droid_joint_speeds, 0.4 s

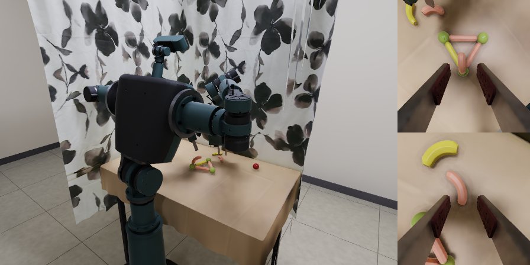R joints 20 131 60 42 42 42 -14, 498 -1 58, 24 11 -97, 47 -88 2, 33. L joints -102 -134 153 -113 38 125 6, 326 58 137, 23 -22 -95, -66 -75 1, 33. Camera -573 -728 656, 72 61 -34, 65 -76 0

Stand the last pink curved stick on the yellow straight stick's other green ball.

[-0.15, 0.04, -0.12, -0.08, -0.02, -0.03, 0.27, 0.61, 0.00, 0.00, 0.00, 0.00, 0.00, 0.00, 0.00, 0.61]
